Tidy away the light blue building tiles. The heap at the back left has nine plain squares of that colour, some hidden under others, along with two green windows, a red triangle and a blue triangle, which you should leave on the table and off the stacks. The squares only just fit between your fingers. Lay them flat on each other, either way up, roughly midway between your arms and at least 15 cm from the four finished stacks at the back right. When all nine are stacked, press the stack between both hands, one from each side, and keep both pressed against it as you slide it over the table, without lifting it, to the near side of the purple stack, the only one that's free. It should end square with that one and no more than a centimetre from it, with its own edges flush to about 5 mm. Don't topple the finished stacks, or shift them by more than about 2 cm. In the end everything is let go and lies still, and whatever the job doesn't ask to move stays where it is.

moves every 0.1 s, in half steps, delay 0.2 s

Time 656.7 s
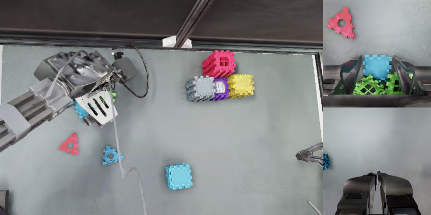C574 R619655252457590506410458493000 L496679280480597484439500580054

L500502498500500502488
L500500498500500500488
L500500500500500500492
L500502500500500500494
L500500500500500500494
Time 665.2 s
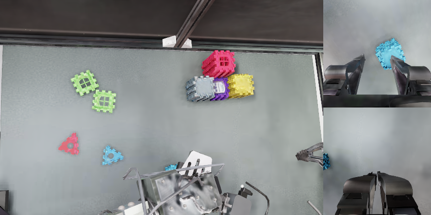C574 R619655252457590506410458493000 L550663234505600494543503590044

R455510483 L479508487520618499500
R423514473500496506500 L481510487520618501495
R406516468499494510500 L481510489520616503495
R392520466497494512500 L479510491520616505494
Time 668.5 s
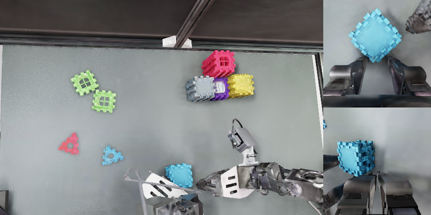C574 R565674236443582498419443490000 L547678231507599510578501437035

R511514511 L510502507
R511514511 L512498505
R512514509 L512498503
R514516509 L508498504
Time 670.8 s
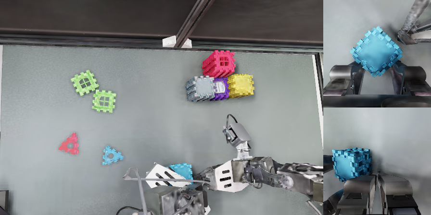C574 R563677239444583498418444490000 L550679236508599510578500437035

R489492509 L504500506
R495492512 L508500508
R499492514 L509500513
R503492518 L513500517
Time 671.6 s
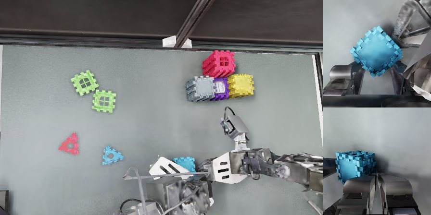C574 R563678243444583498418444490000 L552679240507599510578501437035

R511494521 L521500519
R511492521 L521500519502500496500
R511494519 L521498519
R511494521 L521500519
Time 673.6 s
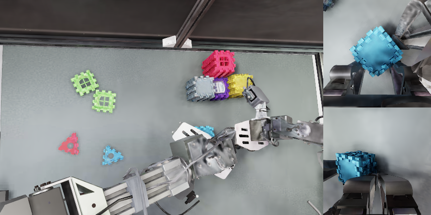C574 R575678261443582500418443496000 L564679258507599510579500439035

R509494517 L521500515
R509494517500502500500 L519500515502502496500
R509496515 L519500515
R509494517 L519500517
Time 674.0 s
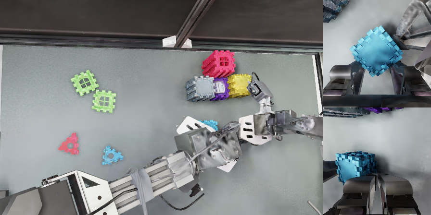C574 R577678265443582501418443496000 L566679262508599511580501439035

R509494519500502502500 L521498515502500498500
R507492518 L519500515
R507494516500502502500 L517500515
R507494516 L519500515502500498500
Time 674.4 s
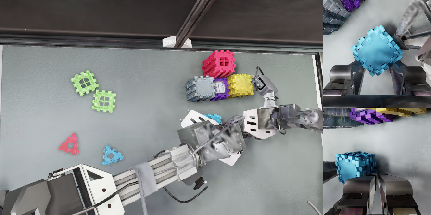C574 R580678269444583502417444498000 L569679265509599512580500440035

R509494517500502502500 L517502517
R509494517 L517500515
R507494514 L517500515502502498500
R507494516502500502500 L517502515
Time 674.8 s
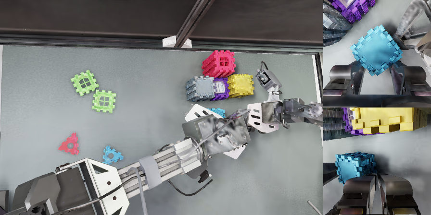C574 R583678272444582503417444500000 L572679269509599513580501440035

R507494516 L517500515
R507494516500502502500 L517502513502500498500
R507494516 L517502513
R507494514 L513502513
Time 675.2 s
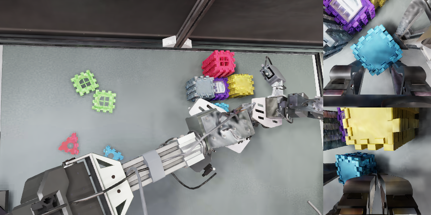C574 R585678276444582504417444501000 L574679272510599514580501440035

R507494514500500502500 L511504513
R505494514 L507504510
R501494512502500502500 L503502512502500498500
R499494512 L499502510
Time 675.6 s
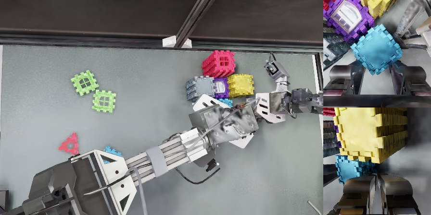C574 R587678278444582504418443502000 L577679275510598514580500440035

R497494512 L497504512
R497494512 L496504508
R497494512 L493504510
R495494510 L493504510
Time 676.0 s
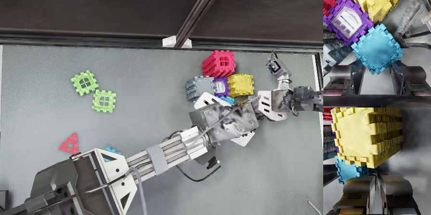C574 R589678280444582505418443502000 L577679276512598515580500440035

R494494508 L494504508
R492494506 L494504508
R494494506 L494504508
R494494506 L494504508
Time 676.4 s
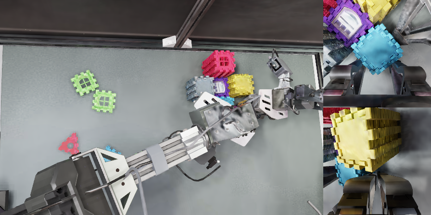C574 R589678281444582505418443502000 L577679276512598515580500439035

R496494504 L494504508
R496496504 L494504508
R496498502 L494504508
R498498500 L494504508
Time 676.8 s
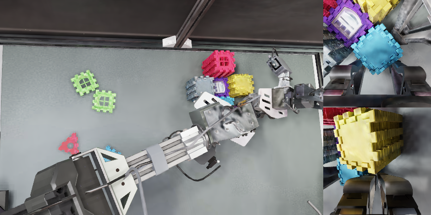C574 R589677281443582505418443501000 L577679276512598515580500439035

L494504508
L496504506
L494504508
L496502508
L496504506
L496502508
L496502506
L496504506
R504500502 L494496504
R508500500 L492486500
R520496501 L488480493
R532494502 L487472485
R544486497 L480466473
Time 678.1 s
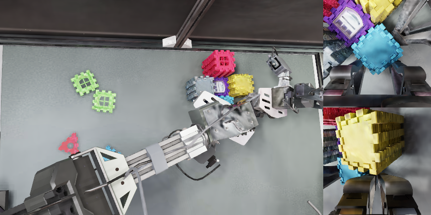C574 R589677281443582505418443501000 L577679277511598515580500440035

R549478491 L472460462
R555466479 L465448446
R562460470 L462438430
R561454455 L463430414502504496500
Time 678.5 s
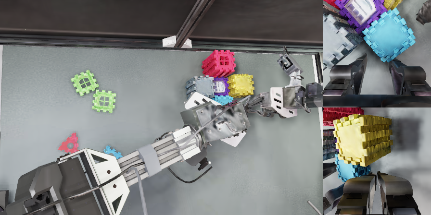C574 R595674281442582505418442501000 L570678275509599514581501441035

R559452443 L464428402502504496500
R550456441 L465434406500504496500
R543464442 L469442414500504496500
R535478456 L476454432
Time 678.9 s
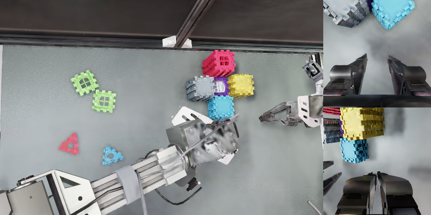C574 R604664274442581506419442501000 L561669264509599515581502442035

R528486464 L483462443
R517498475 L492472459
R509504484 L502480468
R505510488 L505484476
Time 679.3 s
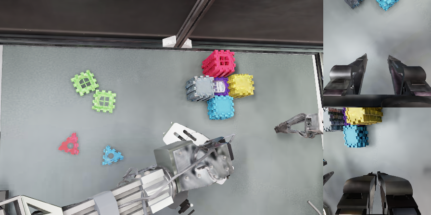C574 R609658268442581506419441501000 L556664256509598515581501442035

R505510490 L507486478
R503510490 L507486478
R503510490 L507486478
R502508492 L507488480
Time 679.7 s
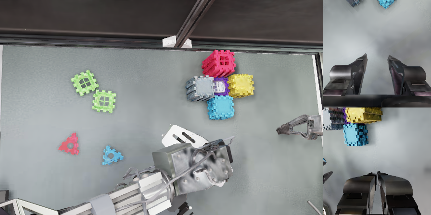C574 R609658267442581506419442501000 L556663256509598515581501441035

R502506494 L503494488
R500504498 L500498496
R500504498
hold
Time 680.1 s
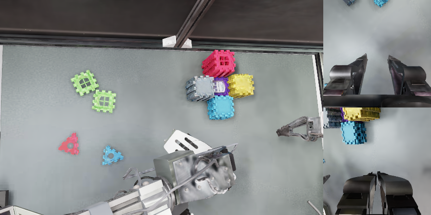C574 R610659266442581505418442501000 L557661253511598515580500440035

hold
hold
hold
R500500500500502500540 L500500498500500500521
R500500500500502500540 L500500500500500500521
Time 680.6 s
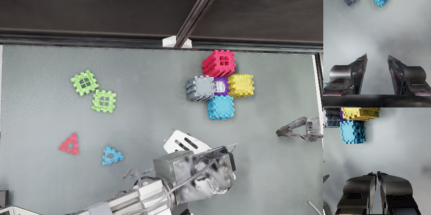C574 R610659266443582505418442501000 L556661253511598515580500440035

R500500500500500500540 L500500500500500500513
R500498500500500500526
R500498500500500500513
hold
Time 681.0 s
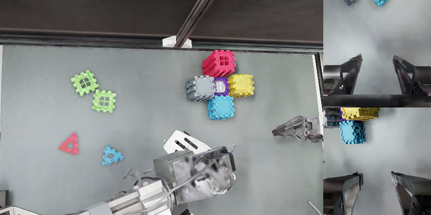C574 R610660266443582505418443502051 L556661253511598515580500440054

hold
hold
hold
hold
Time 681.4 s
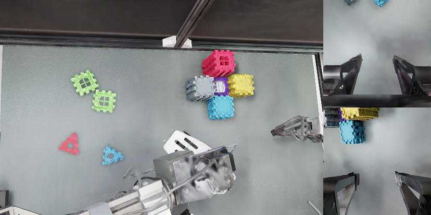C574 R610660266443582505418443502054 L556661253511598515580500440054

hold
hold
hold
hold
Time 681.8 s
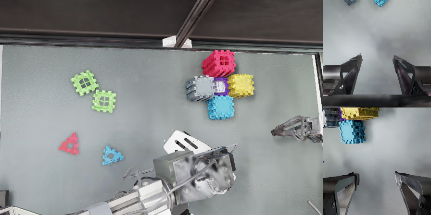C574 R610660266443582505418443502054 L556661253511598515580500440054

hold
hold
hold
hold
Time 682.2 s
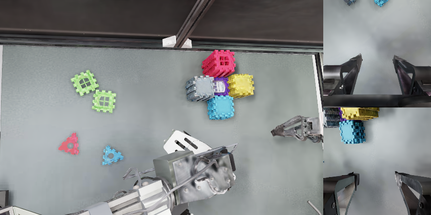C574 R610659266443582505418443502054 L556661253511598515580500440054

hold
hold
hold
hold
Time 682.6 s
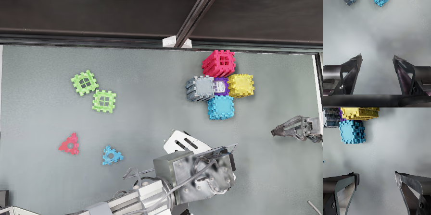C574 R610659266443582505418443502054 L556661253511598515580500440054

done
